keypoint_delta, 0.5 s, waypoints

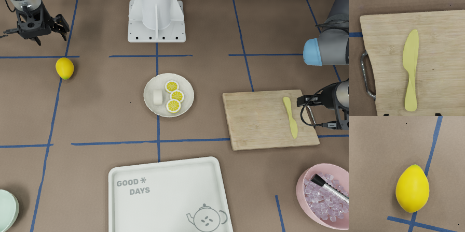R -418 661 592, -3 100 6, -96 -1 -29, 87. L 498 674 363, -1 94 33, -100 0 -4, 58. Camera 801, 4 91 41, 100 -5 0

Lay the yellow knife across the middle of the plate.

R500500500504500501496500499 L496592534498514438508513438
